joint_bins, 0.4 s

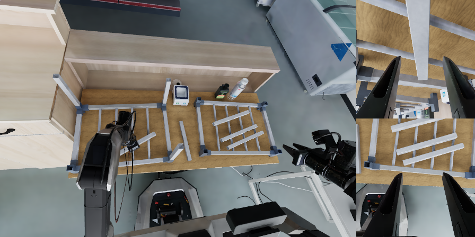R joints -6 62 -63 38 4 -5, 253 -351 429, 70 1 -71, 1 -100 0, 43. L joints -11 131 -81 21 -12 -124, 410 217 124, 13 -26 -96, 93 38 2, 44. Camera 161 186 947, 39 -22 -89, -14 -97 18

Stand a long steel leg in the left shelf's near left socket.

128 128 128 128 128 128 106 126 131 122 135 131 111 107
